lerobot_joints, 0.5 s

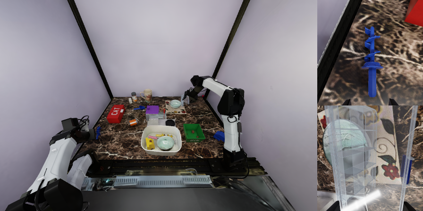R joints 13 126 122 -69 -16 30, 472 -246 147, 21 33 -92, -22 -90 -38, 66. L joints 31 32 23 -45 7 9, 173 479 81, 55 20 -81, 33 -94 -1, 42. Camera -170 14 643, 76 -1 -65, -1 -100 0
{"right_j1.pos": 13.2, "right_j2.pos": 126.1, "right_j3.pos": 122.3, "right_j4.pos": -68.8, "right_j5.pos": -16.5, "right_j6.pos": 30.3, "right_grip.pos": 71, "left_j1.pos": 30.9, "left_j2.pos": 31.7, "left_j3.pos": 22.6, "left_j4.pos": -44.8, "left_j5.pos": 6.8, "left_j6.pos": 9.2, "left_grip.pos": 45}

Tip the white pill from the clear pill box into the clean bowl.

{"right_j1.pos": 11.8, "right_j2.pos": 130.2, "right_j3.pos": 122.1, "right_j4.pos": -55.6, "right_j5.pos": -33.6, "right_j6.pos": 32.0, "right_grip.pos": 65, "left_j1.pos": 30.9, "left_j2.pos": 31.7, "left_j3.pos": 22.6, "left_j4.pos": -44.8, "left_j5.pos": 6.8, "left_j6.pos": 9.2, "left_grip.pos": 45}
